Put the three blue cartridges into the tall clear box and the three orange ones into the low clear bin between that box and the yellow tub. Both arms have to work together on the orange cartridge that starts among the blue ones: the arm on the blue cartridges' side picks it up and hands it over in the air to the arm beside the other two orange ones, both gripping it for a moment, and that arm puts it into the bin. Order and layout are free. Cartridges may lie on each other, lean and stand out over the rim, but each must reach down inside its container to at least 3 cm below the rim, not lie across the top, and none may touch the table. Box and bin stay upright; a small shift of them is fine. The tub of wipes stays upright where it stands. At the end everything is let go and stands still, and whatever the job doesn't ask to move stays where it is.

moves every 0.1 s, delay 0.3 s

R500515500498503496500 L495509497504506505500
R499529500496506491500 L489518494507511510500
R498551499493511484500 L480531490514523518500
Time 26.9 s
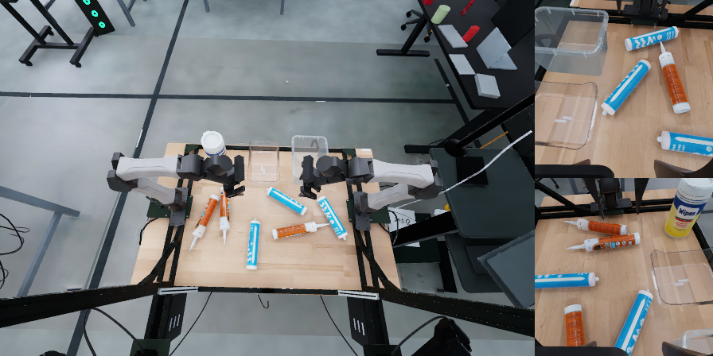C566 R534703325424565506511503599073 L476703332572569511515500401073

R498572498490516478500 L470543486519532525500
R500588498489521473500 L462554485523541531500
R503593498489526471500 L457560486525547535500
R502584500492526474500 L453564488525551537500
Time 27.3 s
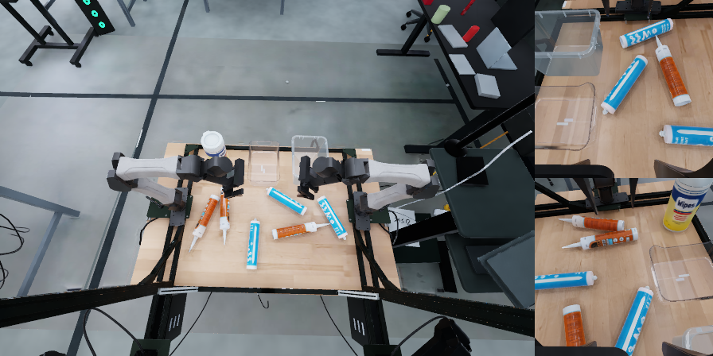C566 R532714326433574509520507598073 L474707328567574506494514401073

R502574501494526477500 L453564488524554537500
R503557501496521483500 L453561490522556535500
R502543501498517488500 L455558491520557534500
R501524501499511493500 L460554493516554531500
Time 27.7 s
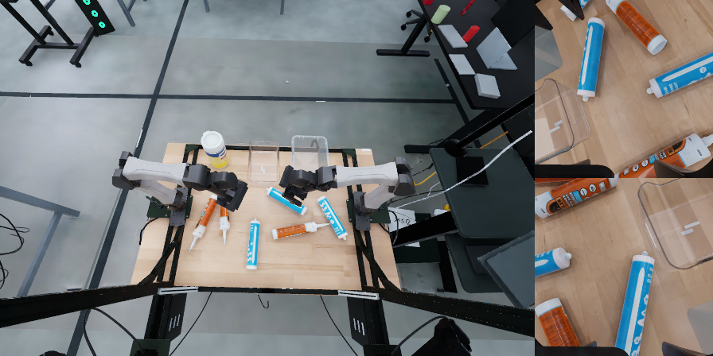C566 R532737326455588514541506591073 L467719323548588499450527417073

R500512500500507497500 L465551495513550529500
R499506500500504498500 L472542498510541524500
R500505499500503498500 L477535499507533519500
R500506499 L482523500504521513500
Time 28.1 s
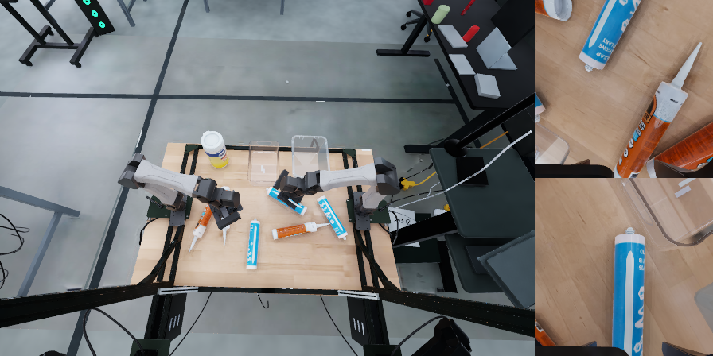C566 R532746326466592517553504585073 L457736318518598498408516464073

R502507499500501497500 L485516501503513510500
R503508499500501497500 L487512501502507508500
R503506499 L487511501501505507500
R503503499 L487511501501503507500
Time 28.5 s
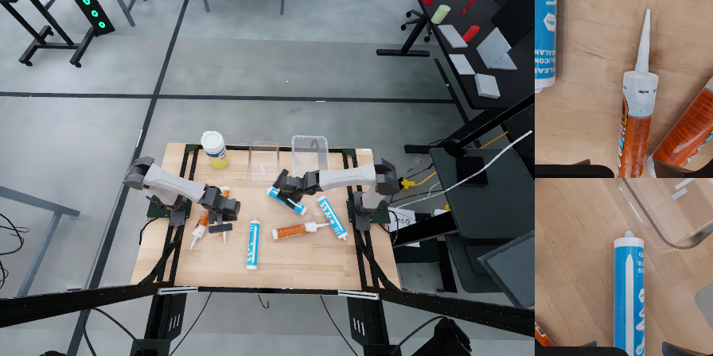C566 R532746326466592518555504584073 L455741317511599499402510483073

R502501500 L487511501501502507500
R502501500 L488510501501502507500
R502501500 L491507501501501505500
R502501500 L495503500
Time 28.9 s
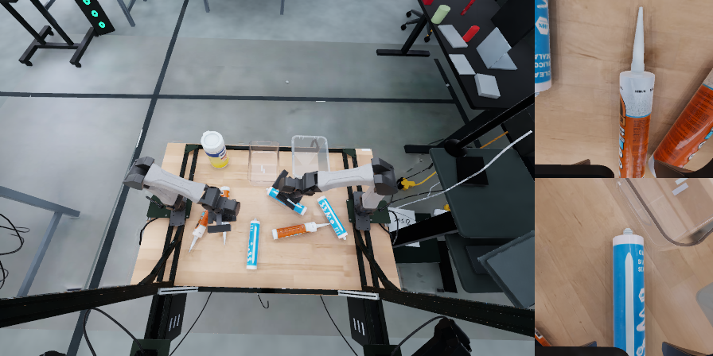C566 R532747326467593518555503583073 L453742317507600499401507487073

R502501500 L498500500
R502501500
R502501500
R502501500
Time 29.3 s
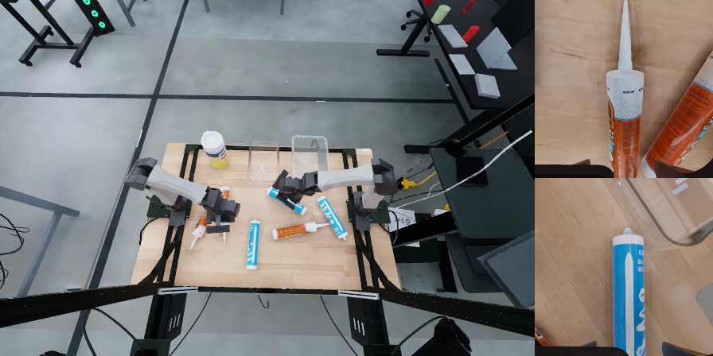C566 R532748326467593518555503583073 L451744317504600499401504488073

R502515501 L500513500
R502530503500500498500 L500526500
R499539504 L500536499
R494541505 L504538498500500499500
R489529505501499503500 L511529496499500496500
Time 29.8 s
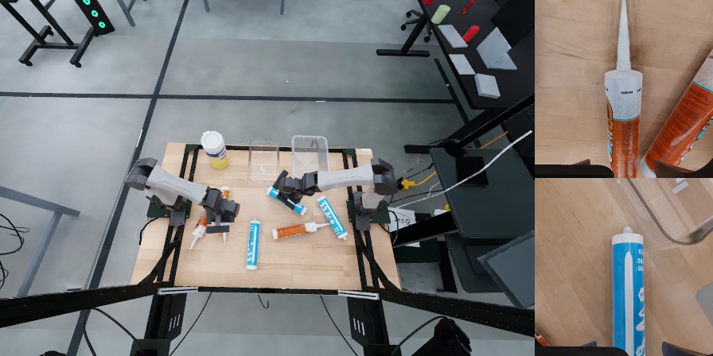C566 R533752326470594518555502583073 L449748318501600500401501488073

R485519505501499506500 L515521496498500494500
R485511505501499507500 L513515497498500494500
R487509505501499506500 L511512497498500494500
R491507504501499504500 L510508498499500495500
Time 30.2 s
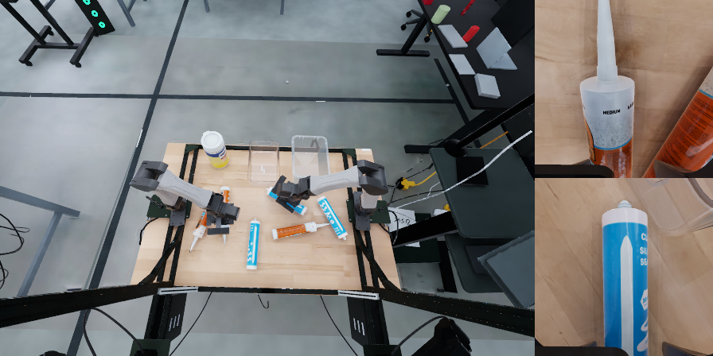C566 R533762326473595518555500583073 L448757318499600501401499488073

R495505504501499503500 L509505498499499496500
R497504504 L508502499499500497500
R498503504 L507501499
R499502504 L506500499
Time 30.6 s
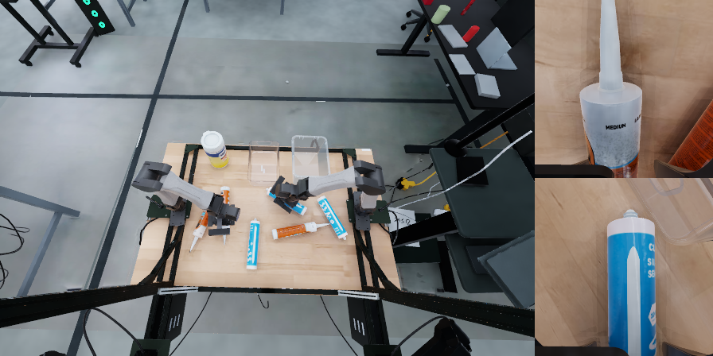C566 R530763326469593518555502583073 L449760318501600500401501488073

R499502504 L506500499
R499502503 L505500500
R499500503 L504500500
R499500502 L503500500
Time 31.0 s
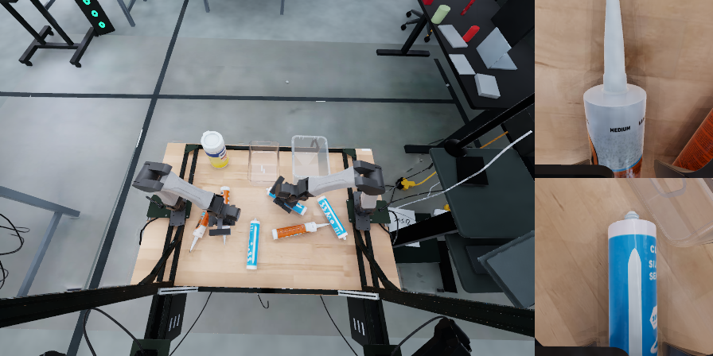C566 R530764327468593518555502584073 L450760317503600499401502488073

hold
hold
hold
hold
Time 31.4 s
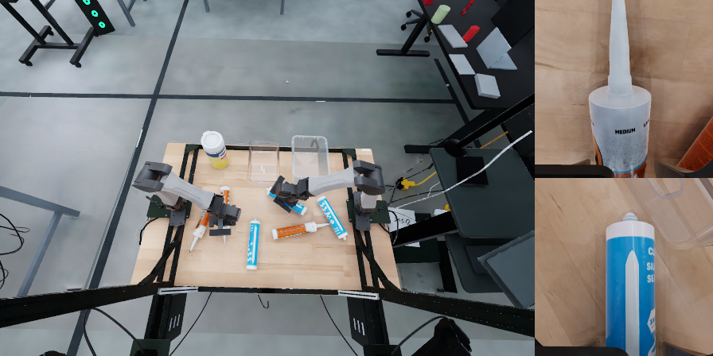C566 R530764327468593519554502584073 L451760317503600499401503489073

R501500500500500500461 L501499500500499500460
R501501500500500500461 L501499500500499500460
R501501500500500500474 L501499500500500500473
R501500500500500500490 L500499500500500500489
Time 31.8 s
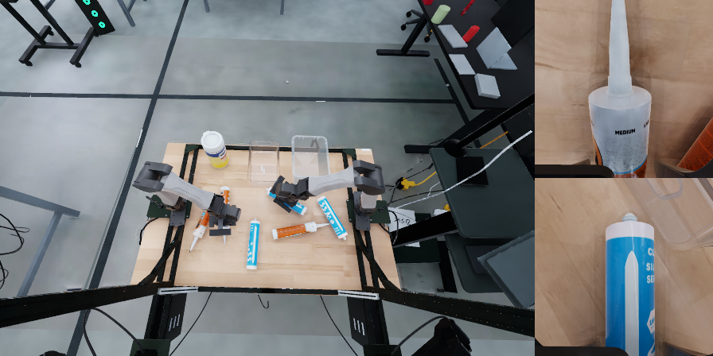C566 R530764327468593519554502584059 L451760317503600499401503489060

R501500500500500500490 L500499500500500500490
R501500500500500500491 L499499500500500500490
R497480499501500502490 L504482502500499498490
R493461497501500505490 L510465505500499496490
R502441492501500505490 L516445516498485492490
R508422487501500506490 L521429527497471488490
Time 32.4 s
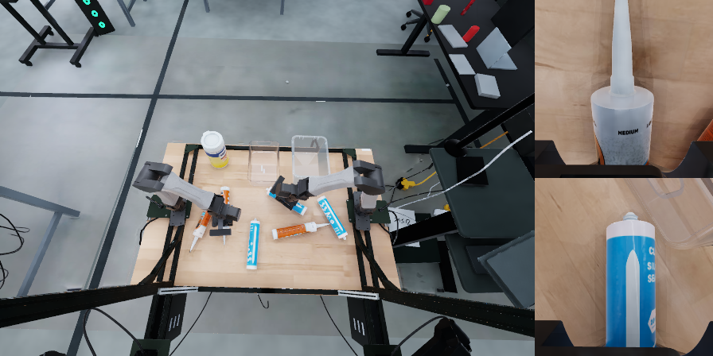C566 R530764327468593518554502584043 L451760317502600498401502489043

R516407488501500508490 L523427541496456488490
R525402491501501507490 L521433548496448491490
R539409510502506504490 L521443551493443492490
R549419526503510500490 L522450550491441492490
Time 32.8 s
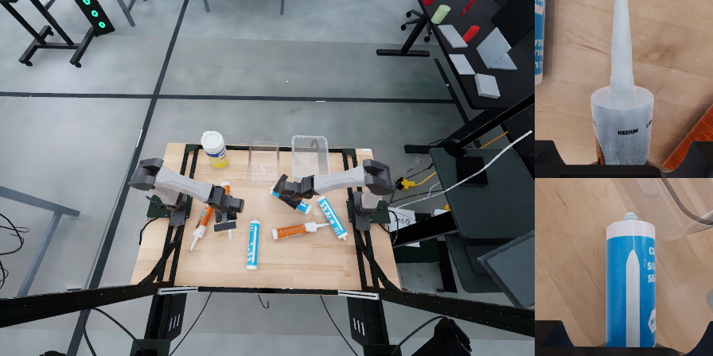C566 R536747325466592518553502585043 L461740326515599496409512460043

R552433545509524496490 L525458548488440491490
R551443558515537494490 L529461546487439489490
R544456567522545493490 L534465544485439486490
R539466571526550493490 L539468543484438484490
